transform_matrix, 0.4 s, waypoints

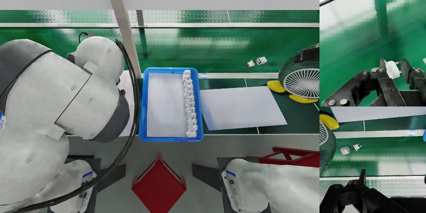R 347 -446 398, 48 0 -88, 2 100 2, 87. L 667 259 44, 69 -24 -68, -45 -88 -14, 29. Camera 84 1 725, 34 -1 -94, -1 -100 0
right matrix: -0.878 0.025 0.477 0.347 0.029 1.000 0.003 -0.446 -0.477 0.016 -0.879 0.398; gripper: 0.087
left matrix: 0.570 -0.446 0.690 0.667 -0.399 -0.884 -0.242 0.259 0.718 -0.137 -0.682 0.044; gripper: 0.029

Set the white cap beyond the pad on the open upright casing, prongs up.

left matrix: 0.584 -0.431 0.687 0.677 -0.399 -0.890 -0.219 0.262 0.706 -0.146 -0.693 0.031
